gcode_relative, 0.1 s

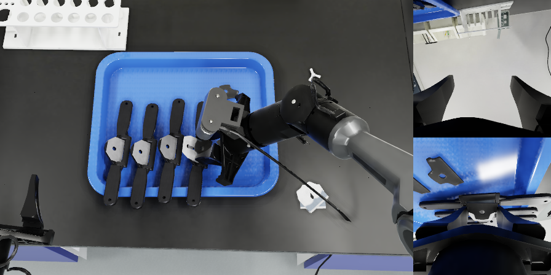R 279 1 52, 3 64 -77, -97 21 14, 42. L 184 298 166, 100 -9 -3, 9 99 12, 86. Camera -3 0 846, 35 0 -94, 1 -100 0

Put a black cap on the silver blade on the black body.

T1 G91 G1 X0.5 Y1.7 Z-0.3 A0.7 B-0.5 C1.7 S38.0
